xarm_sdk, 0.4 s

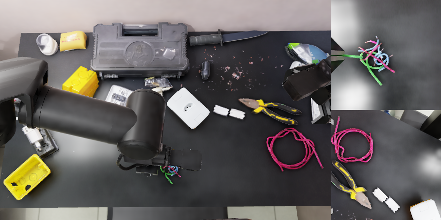R 358 -328 194, -20 13 -97, 89 43 -13, 107. L 234 48 52, -1 1 -100, -99 12 1, 2. Camera 150 6 862, 28 0 -96, -1 -100 0
right.set_servo_cartesian([358.2, -328.4, 194.2, -172.5, -11.7, 114.1])
right.set_gripper_position(850)
left.set_servo_cartesian([233.9, 48.2, 52.1, 179.4, 0.5, -97.0])
left.set_gripper_position(15)

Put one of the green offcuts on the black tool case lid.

right.set_servo_cartesian([358.2, -328.5, 194.0, -172.5, -11.7, 114.0])
left.set_servo_cartesian([285.5, 51.1, 103.8, 180.0, 0.1, -97.0])
left.set_gripper_position(0)
